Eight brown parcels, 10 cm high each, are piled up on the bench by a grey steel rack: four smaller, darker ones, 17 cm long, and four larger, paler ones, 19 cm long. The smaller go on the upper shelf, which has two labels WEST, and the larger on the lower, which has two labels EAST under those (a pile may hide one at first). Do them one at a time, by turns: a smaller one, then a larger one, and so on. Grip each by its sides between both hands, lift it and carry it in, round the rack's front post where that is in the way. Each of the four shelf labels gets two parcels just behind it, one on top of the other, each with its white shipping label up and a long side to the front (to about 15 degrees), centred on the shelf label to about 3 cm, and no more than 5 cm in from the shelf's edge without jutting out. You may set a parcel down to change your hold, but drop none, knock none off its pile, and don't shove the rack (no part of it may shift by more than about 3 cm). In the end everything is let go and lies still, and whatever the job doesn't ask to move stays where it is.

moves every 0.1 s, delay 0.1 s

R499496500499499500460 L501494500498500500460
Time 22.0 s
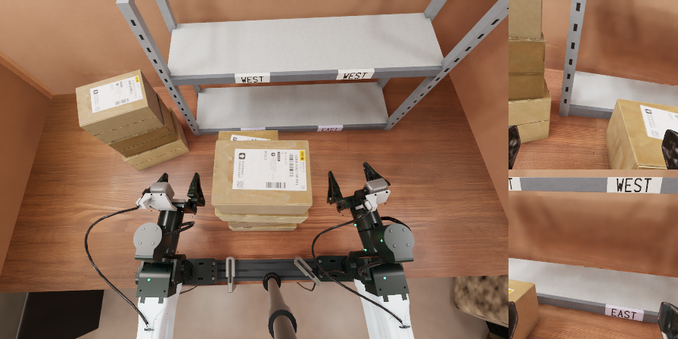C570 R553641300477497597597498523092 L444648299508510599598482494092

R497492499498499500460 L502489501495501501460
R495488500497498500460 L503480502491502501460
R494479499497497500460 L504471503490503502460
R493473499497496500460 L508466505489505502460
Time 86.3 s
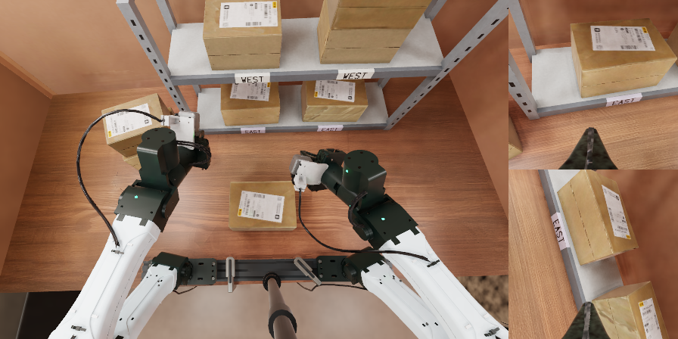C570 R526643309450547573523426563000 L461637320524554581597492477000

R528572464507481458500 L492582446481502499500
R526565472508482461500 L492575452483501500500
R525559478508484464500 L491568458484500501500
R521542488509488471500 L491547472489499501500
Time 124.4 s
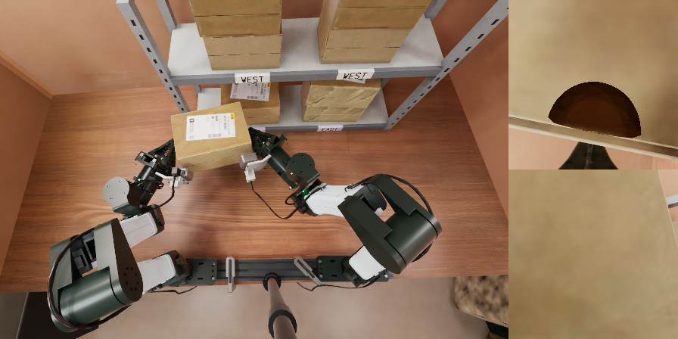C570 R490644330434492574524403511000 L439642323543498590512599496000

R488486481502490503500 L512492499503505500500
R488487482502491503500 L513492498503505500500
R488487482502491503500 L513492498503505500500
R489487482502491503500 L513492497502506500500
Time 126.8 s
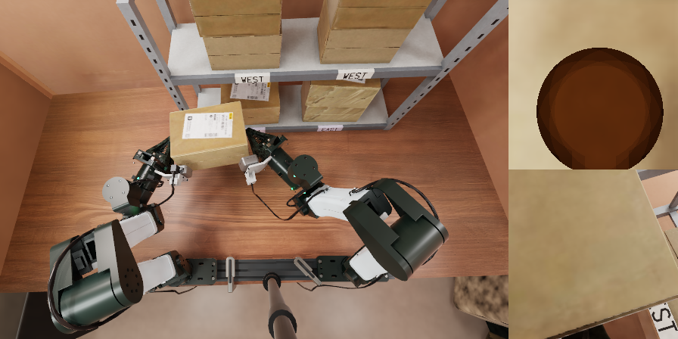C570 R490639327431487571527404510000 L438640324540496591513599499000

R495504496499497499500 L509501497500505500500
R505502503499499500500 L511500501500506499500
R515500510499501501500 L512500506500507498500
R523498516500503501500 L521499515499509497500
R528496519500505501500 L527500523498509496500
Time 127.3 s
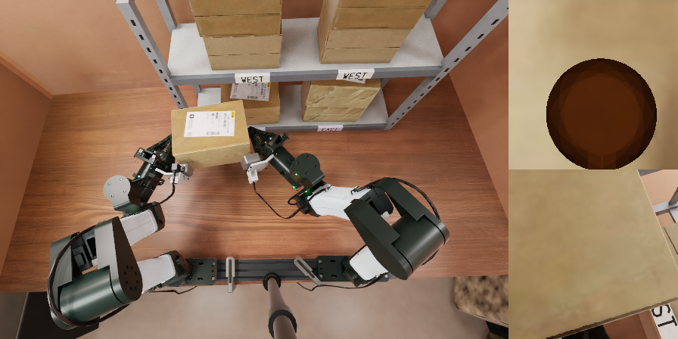C570 R492639329431487571528405510000 L440639325543494590513599500000

R533495528500506501500 L533501533498508496500
R534496534500507500500 L535503541497507496500
R532500540499506499500 L534505546497505497500
R529501544500506498500 L531505548498502498500
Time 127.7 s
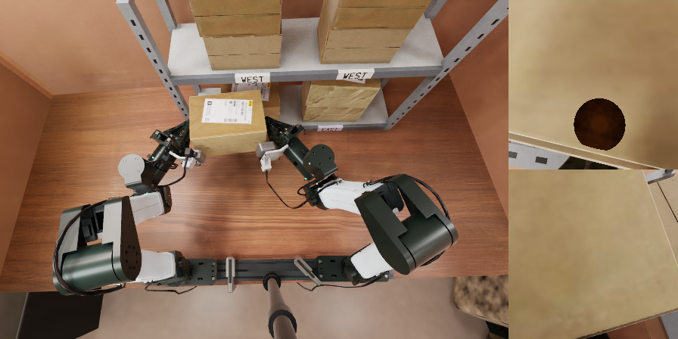C570 R504639337437488577529405509000 L451638337553493585515599498000

R524504546500506497500 L526508549499499499500
R522510547500506495500 L522512548498497501500
R518512546500506493500 L517515547499495502500
R516513546501507492500 L514514546500494504500
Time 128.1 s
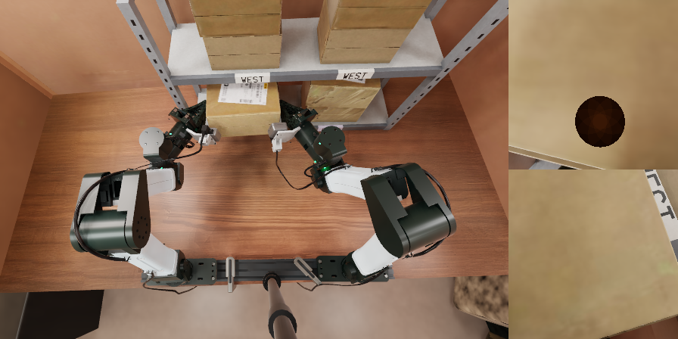C570 R513639351444490582528404507000 L461639352555494583516599496000

R513512545502508490500 L509515545500493506500
R511512545502509488500 L506514544501493507500
R507510542503509487500 L502510539502493508500
R506507540503509487500 L499509536502493509500
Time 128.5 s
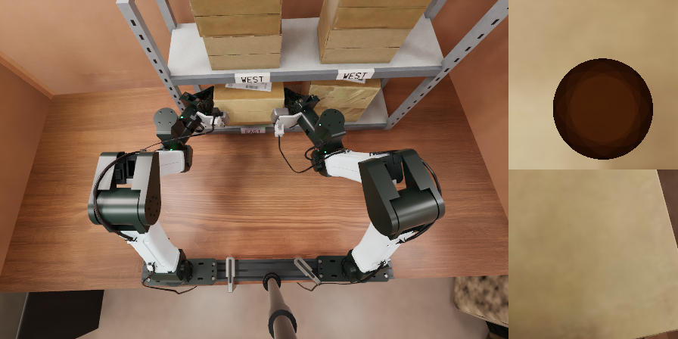C570 R516642363448494585521402506000 L463642367551497586513599496000

R504508535503509487500 L498510529502493509500
R504510531503509488500 L498512525502494509500
R505515525502509489500 L498517518501495508500
R504518520501509489500 L498520513500495507500
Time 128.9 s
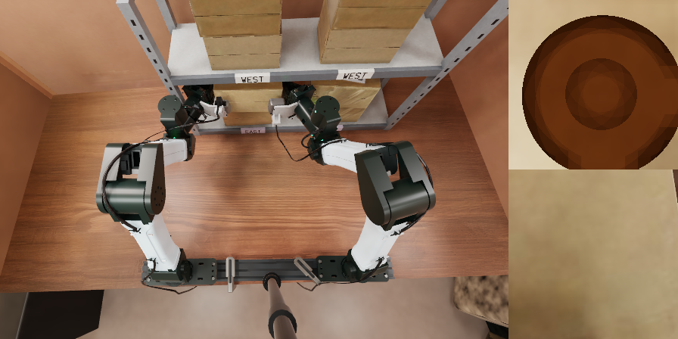C570 R515643371451497587511401503000 L463643375546499589506600498000

R517517520500513492500 L484517512499490505500
R531514522500517494500 L471514514499486504500
R539509516499517496500 L465508508499484503500
R546503511499517497500 L458502503499483502500
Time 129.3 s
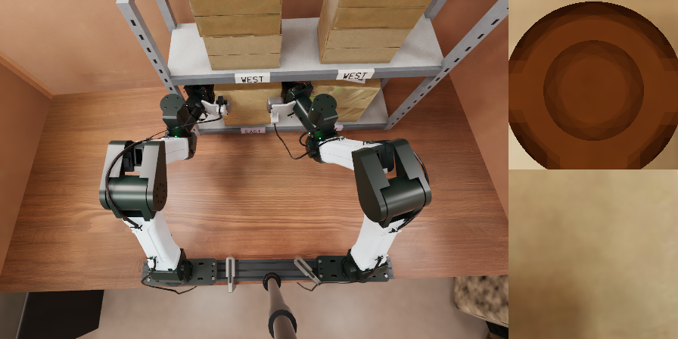C570 R515644373453498588506400501000 L463644377544500590502600500000

R546503506498518497500 L457503498498479502500
R544503500497519497500 L458504492497474502500
R542502497497520497500 L457504487496469502500
R542503495496521498500 L455505484495466503500
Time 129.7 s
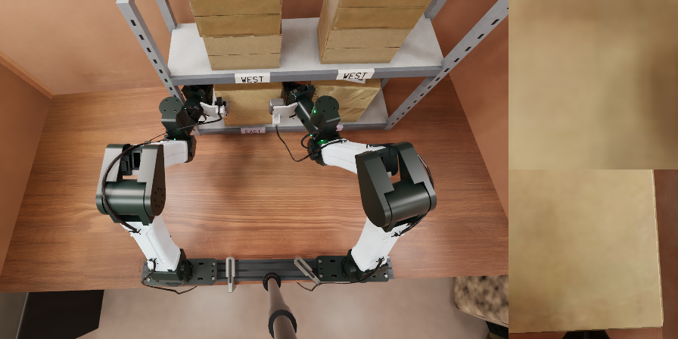C570 R517643370455499589505400501000 L460644374537501593501600498000

R542504490494521499500 L453506475494463503500
R543503485494522500500 L449505468494459504500
R549496475492523504500 L445501453492457503500
R554492467490524508500 L443496441491456502500
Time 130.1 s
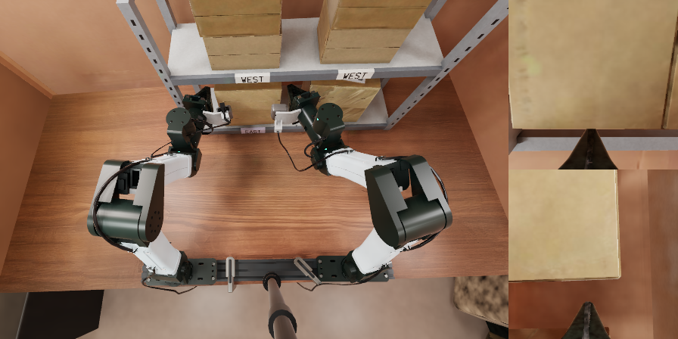C570 R520642363460503592505400505000 L458644365516508598500600492000

R563481456490524516540 L443482431493463493540
R568474449491524522540 L446471428497469485540
R570473442491523528540 L452465428502478473540
R570475440492522533540 L461464430505485465540
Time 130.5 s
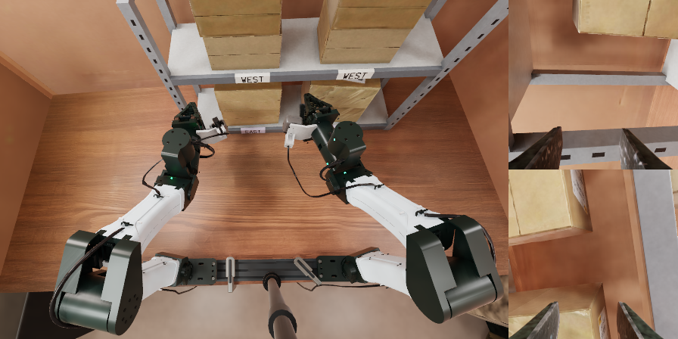C570 R530633344467508594520403515043 L451637342496517598510598484043

R569484439492521537540 L467472431506491457540
R566492439492520540522 L473477433507495452523
R559502446491519539507 L477488442506497453508
R552506454491517538500 L481496451504499455500
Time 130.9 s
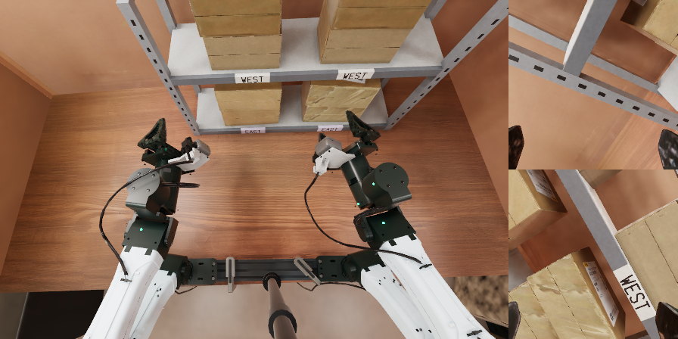C570 R544624319474504596554418518089 L446622317501509600549587491088

R539505468494514531500 L488498465502501464500
R529506478495511525500 L494499475500502471500
R523508491495510515500 L494503489499499482500
R523511501495511508500 L489507498497495490500
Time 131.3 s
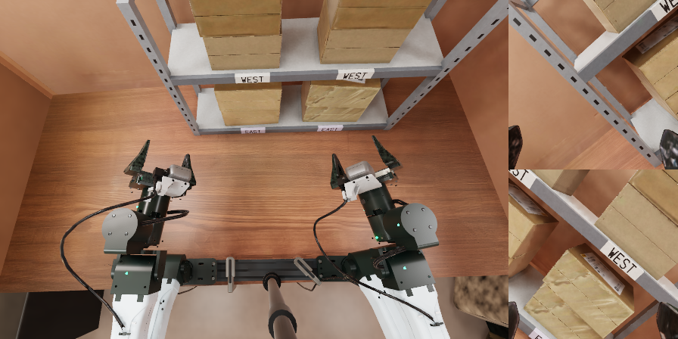C570 R550620304475497597577438518090 L447617304513500599575565490089

R523514507494512504500 L484511503496492495500
R523515508494513501500 L481511504496491498500
R523515508494513500500 L480511504497490499500
R523514508495514500500 L479510505497489499500
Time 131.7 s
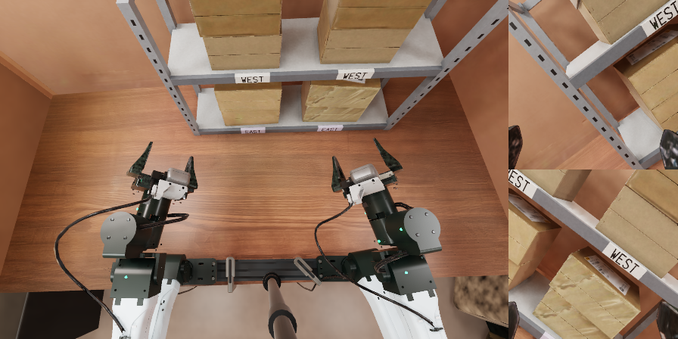C570 R550620303474497596579443520090 L448617303516500599579560487089

R521512508496512500500 L483510504497490500500
R517509506497510500500 L486510504497492500500
R512506505498507500500 L489509503497494500500
R507504503498505499500 L493506502498496500500
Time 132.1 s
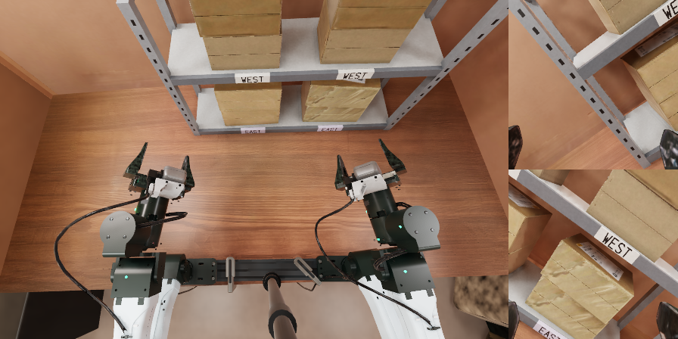C570 R554622305481499598581443515090 L445618303511501599580560491089

R504503502499503499500 L497504502
L499503501
hold
hold
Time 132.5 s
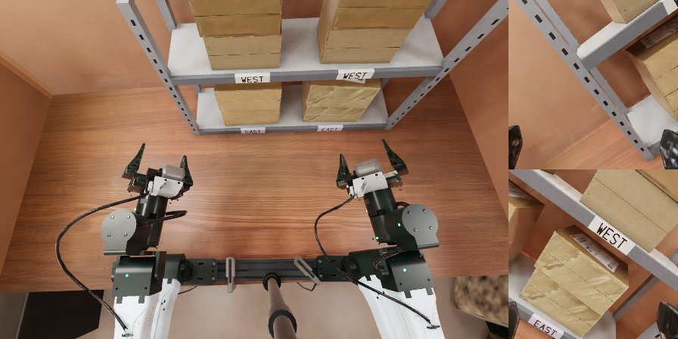C570 R556623305485501599581443513090 L444619304508503600580559492089

hold
hold
hold
hold
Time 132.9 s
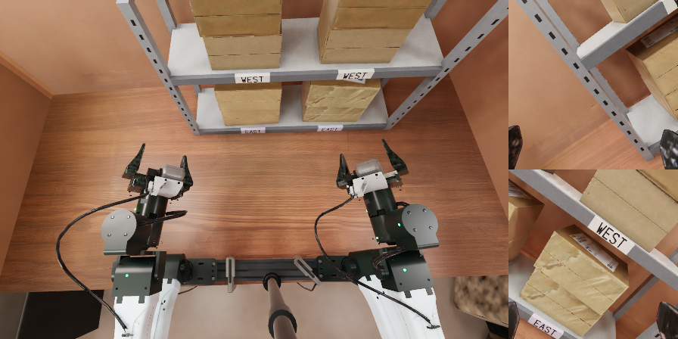C570 R556623305485501599581443513090 L444619304508503600580559492089

hold
hold
hold
hold
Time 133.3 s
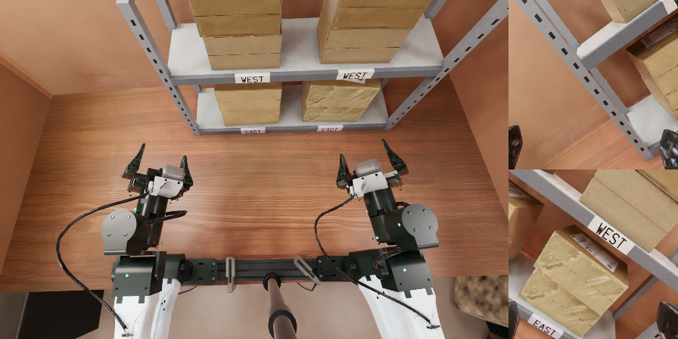C570 R556623305485501599581443512090 L444619304508503600580559492089

hold
hold
hold
hold
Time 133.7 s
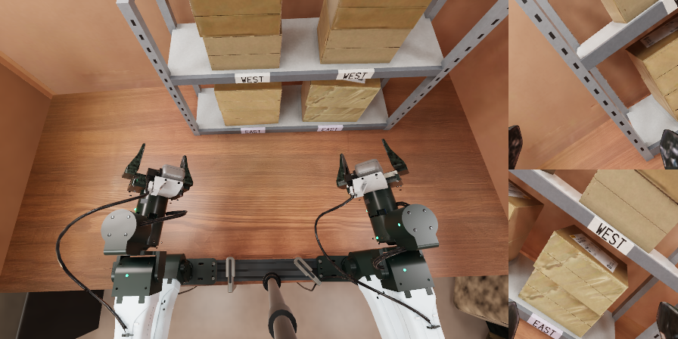C570 R556623305485501599581443512090 L444619304508503600580559492089

done
